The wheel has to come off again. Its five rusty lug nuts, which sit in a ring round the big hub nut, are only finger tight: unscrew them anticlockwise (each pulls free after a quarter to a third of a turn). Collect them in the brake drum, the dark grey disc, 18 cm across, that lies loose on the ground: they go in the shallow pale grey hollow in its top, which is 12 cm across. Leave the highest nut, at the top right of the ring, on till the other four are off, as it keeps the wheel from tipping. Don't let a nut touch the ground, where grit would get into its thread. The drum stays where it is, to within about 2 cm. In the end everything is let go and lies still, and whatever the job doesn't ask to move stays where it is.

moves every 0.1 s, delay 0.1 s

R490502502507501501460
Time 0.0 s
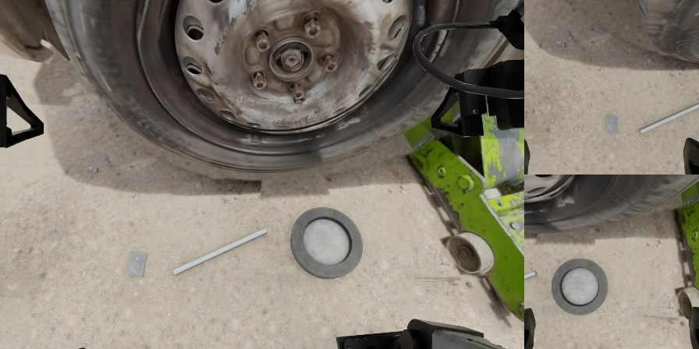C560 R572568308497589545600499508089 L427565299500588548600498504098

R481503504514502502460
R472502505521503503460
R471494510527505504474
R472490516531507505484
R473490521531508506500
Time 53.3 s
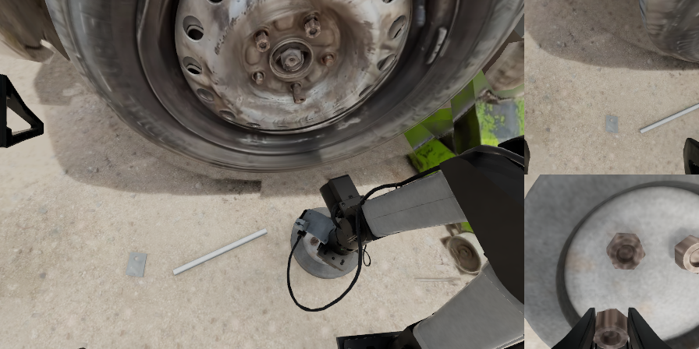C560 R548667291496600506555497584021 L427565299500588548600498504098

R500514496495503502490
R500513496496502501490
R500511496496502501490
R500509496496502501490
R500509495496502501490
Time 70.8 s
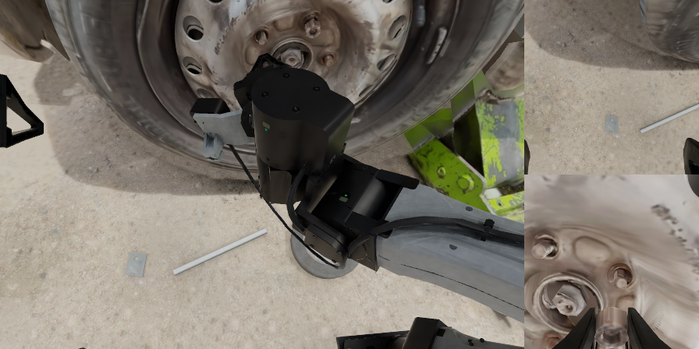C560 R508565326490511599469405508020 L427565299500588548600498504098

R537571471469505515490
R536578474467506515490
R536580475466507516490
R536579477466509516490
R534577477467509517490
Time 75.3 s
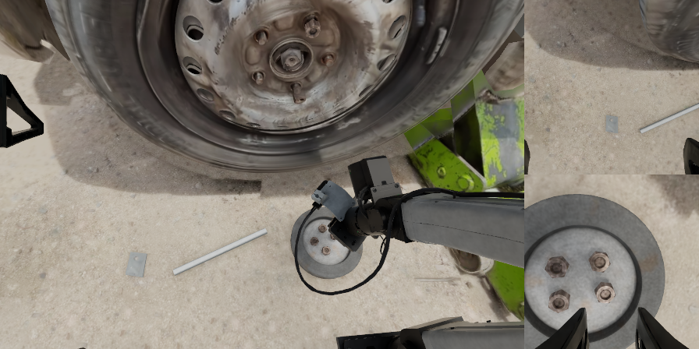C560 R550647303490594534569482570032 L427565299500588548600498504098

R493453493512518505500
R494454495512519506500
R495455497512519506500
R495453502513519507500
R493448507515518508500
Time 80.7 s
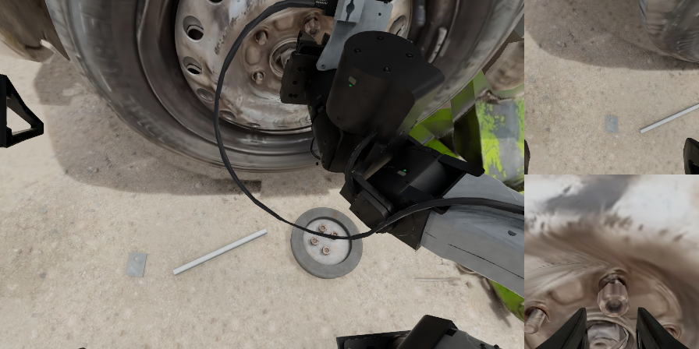C560 R521559337493503600599514507032 L427565299500588548600498504098

R498499508
R498498507
R498498507
R498498506
R499499505
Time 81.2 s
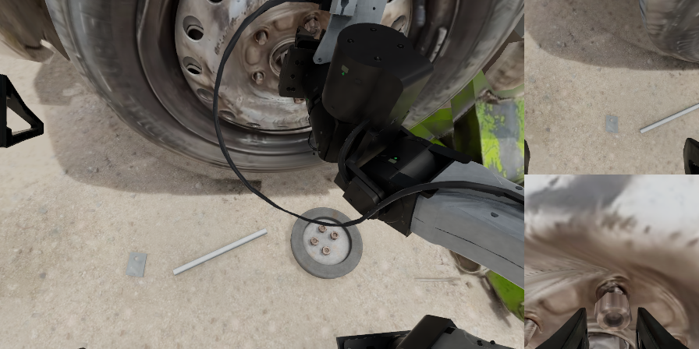C560 R521559340493502600599514507032 L427565299500588548600498504098

R498499504
R499499503
R499499502
hold
hold
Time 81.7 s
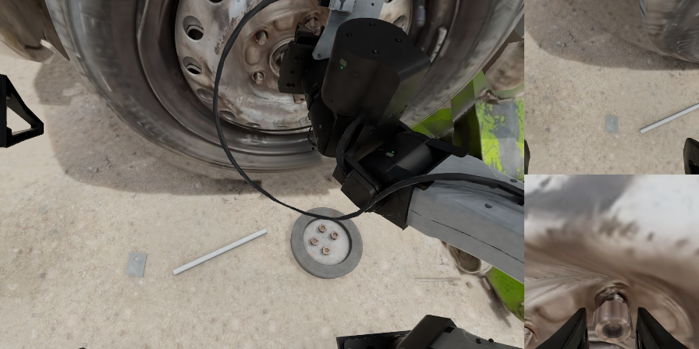C560 R521558341493502600599514507032 L427565299500588548600498504098

hold
R499500500500500500467
R499500500500500500467
R498500500500499500479
R498500500500499500479
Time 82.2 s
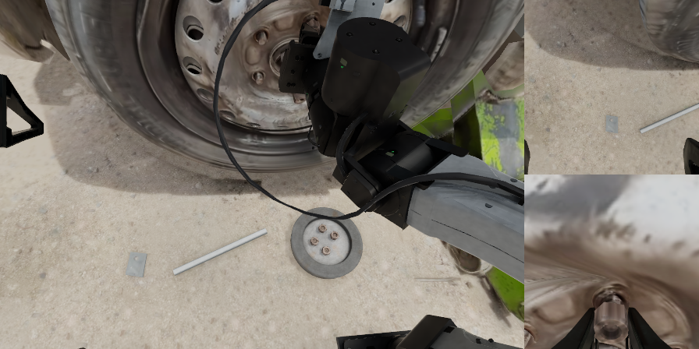C560 R521558341493502600599514506021 L427565299500588548600498504098

R498500500500499500479
R498500499501499496490
R498500499501499491490
R498500498501499486490
R498500498502499481490
R498500497502499477490
R498500497502499475490
R498500497503499468490
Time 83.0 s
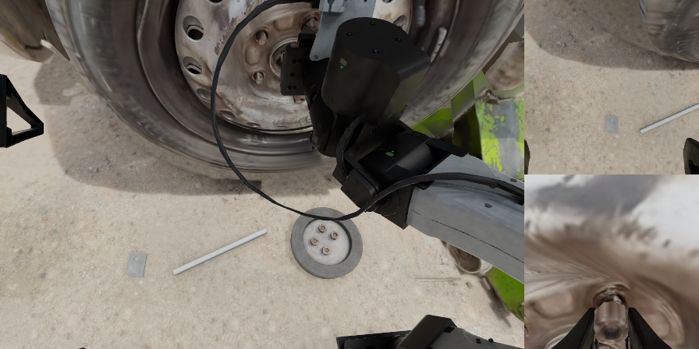C560 R521558341494502600600497507021 L427565299500588548600498504098

R499500497503499461490
R499500497504499450490
R498500497504499442490
R498500497505499436490
R497500496505499432490
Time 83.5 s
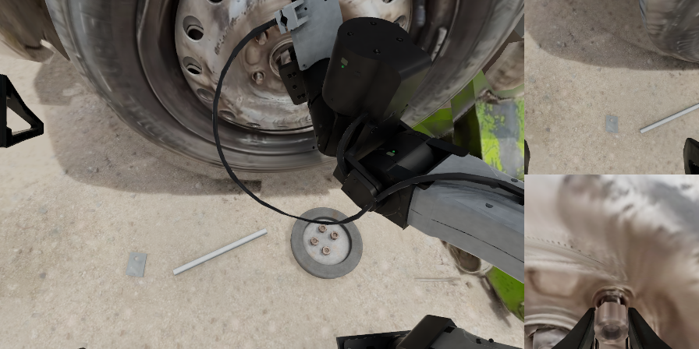C560 R522558341495502600576436505021 L427565299500588548600498504098

R497501496505499431490
R496501495504499431490
R496502495504499433490
R495503495503498434490
R495503496503497441490
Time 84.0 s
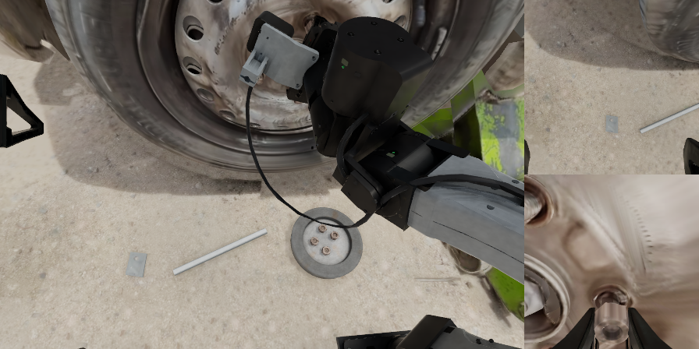C560 R523556341497501600515401501021 L427565299500588548600498504098

R495504496502497447490
R495505494502497459490
R494505492501497468490
R496505489500497479490
R496506487500497488490
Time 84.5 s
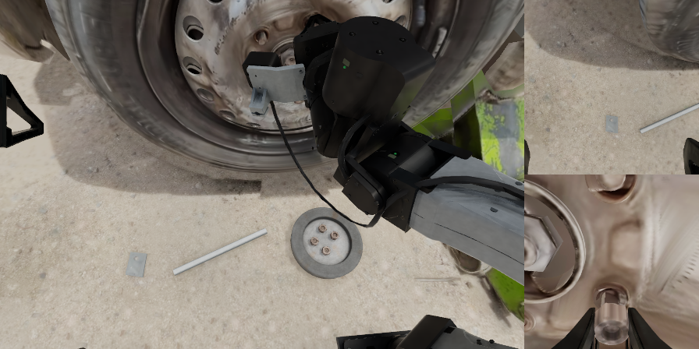C560 R523556340496501600466406499021 L427565299500588548600498504098

R496507484499497494490
R496506485499498497490
R496507488499498498490
R496506491
R498506492
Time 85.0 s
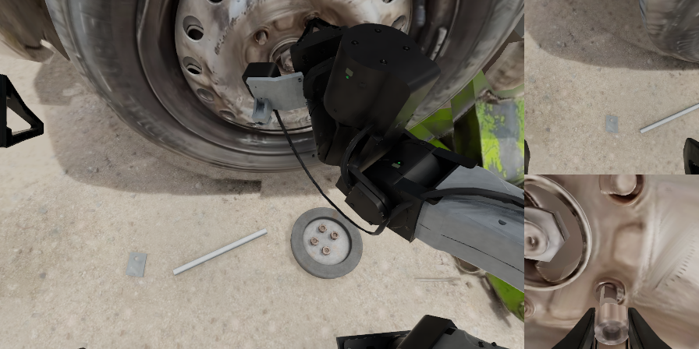C560 R522556338495500600461408498021 L427565299500588548600498504098

R499507493
R499506493
R499507493
R499506493
R499507493
R499506493
R499506493
R499506493
R499506493
R499506493
R499505495
R500502497
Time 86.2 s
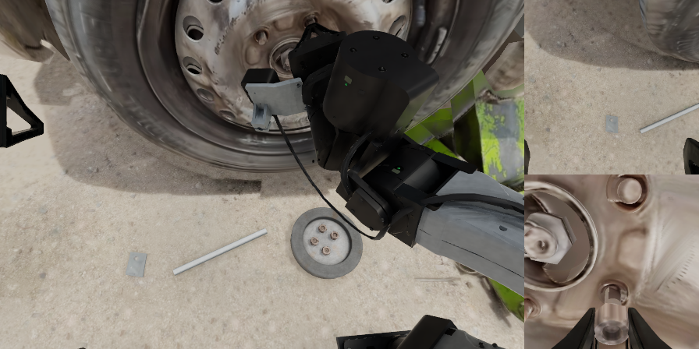C560 R522557336494501600461408498021 L427565299500588548600498504098

R500502499
R500502499
R500502499
R500502499
R500502499
R500502499
R500502499
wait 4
R504505489495500503490
R506510478490500506490
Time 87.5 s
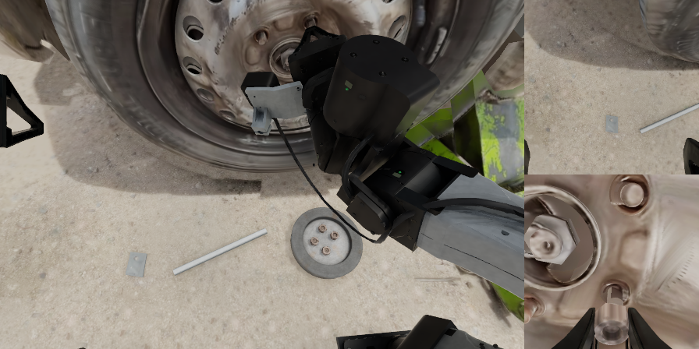C560 R521558334493503600461408500021 L427565299500588548600498504098

R514526466483501511490
R520542461477502514490
R526562463471505515490
R527574466468506515490
R526580469466507515490
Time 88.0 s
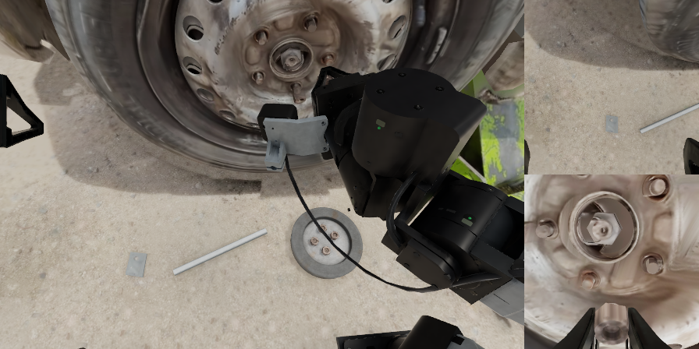C560 R528568321491523597478405520021 L427565299500588548600498504098

R526581469466507515490
R527579471466509516490
R527577471467510516490
R525576472467511516490
R522576472468511515490
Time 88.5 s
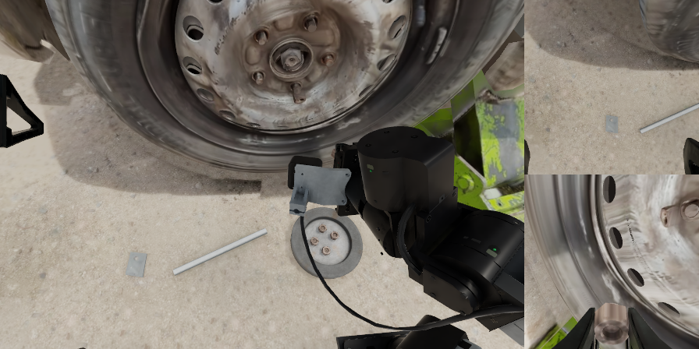C560 R539597310493557582499418557021 L427565299500588548600498504098

R521575473468512515490
R519573473469512514490
R517573475469513513490
R515573476469514513490
R514572478470515512490
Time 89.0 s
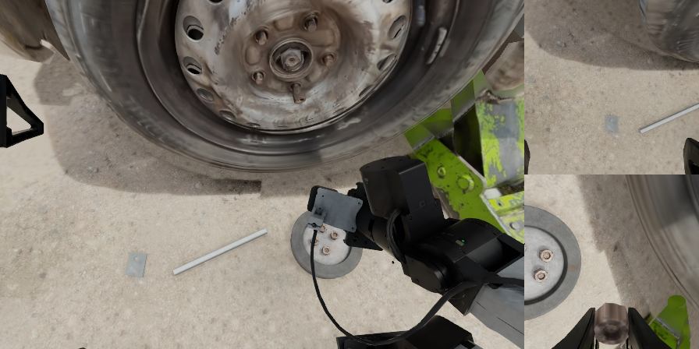C560 R549626300496584555522447582021 L427565299500588548600498504098

R513570481472516511490
R510567486474516510490
R508566490475516509490
R505559494479515507490
R503552498482514506490
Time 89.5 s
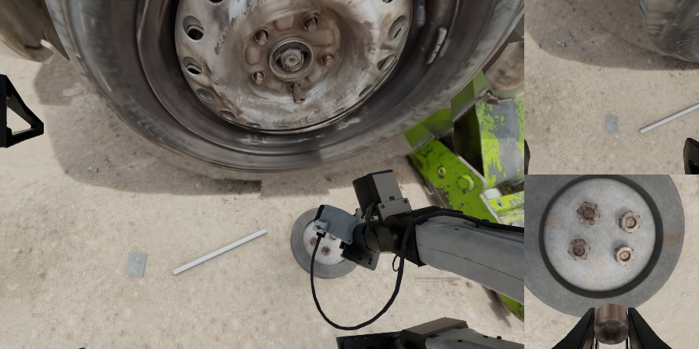C560 R556656291498598517544486588021 L427565299500588548600498504098

R500538504488512505490
R498530510491510504490
R497522508494508503490
R498520503494506502490
R500516499495504502490
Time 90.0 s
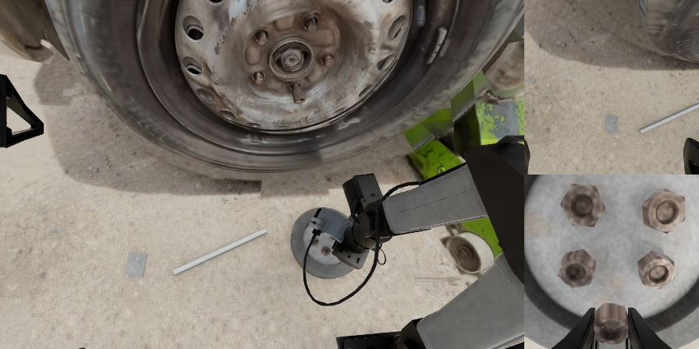C560 R556668292496600506554497584021 L427565299500588548600498504098

R500514497495503502490
R500511497496502502490
R500510497496502501490
R500508496496501501490
R501506495496501501490
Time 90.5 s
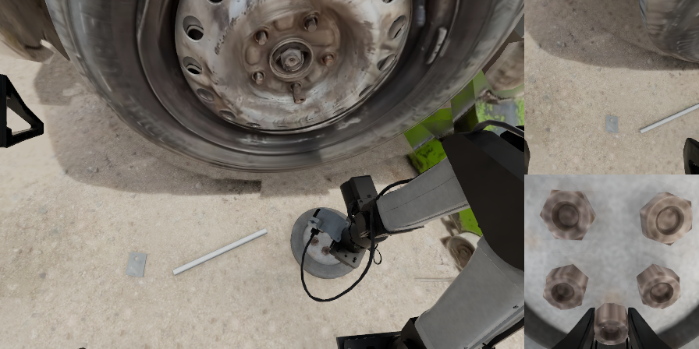C560 R556671293496600506556498583021 L427565299500588548600498504098

R501505494496501501490
R501505494496501501490
R501505494496501501490
R501505494496501501490
R501505494496501501490
R501505494496501501490
R501505494496501501514
R501505494496501501513
R501505494496501501511
R499506491494500501500
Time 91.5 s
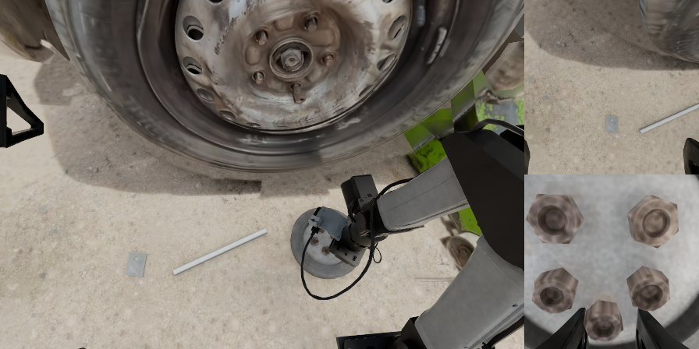C560 R556671294496600507556496582033 L427565299500588548600498504098

R499506490494500501500
R499506490494500501500
R499495490495500502500
R499485490495500502500
R499466491495500502500
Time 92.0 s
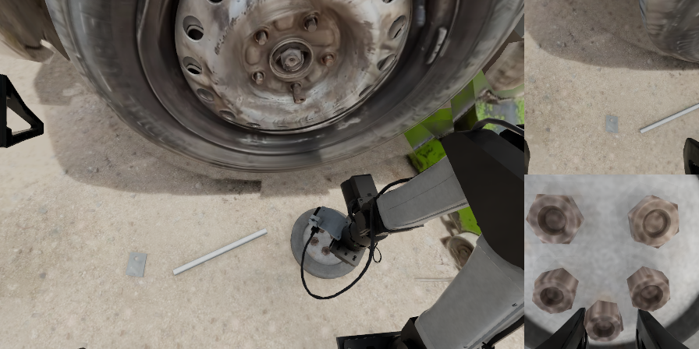C560 R556670294496600506556497583033 L427565299500588548600498504098

R500450493496500501500
R501441492495500500500
R502439487493500500500
R503452480490500499500
R504464477488500499500
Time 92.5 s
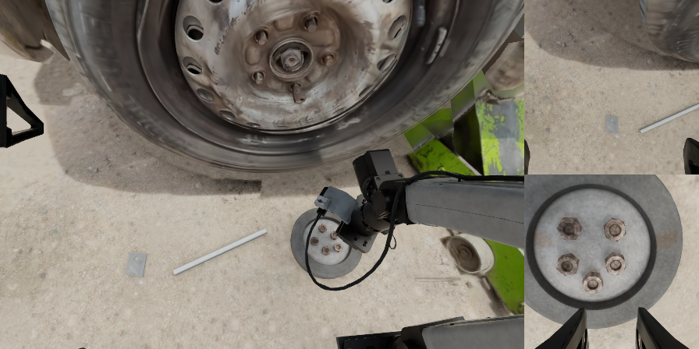C560 R555647298494599513556493582033 L427565299500588548600498504098

R504482477488500499500
R503492480490500499500
R502496485493500499500
R502496490495500500500
R501496494496500500500
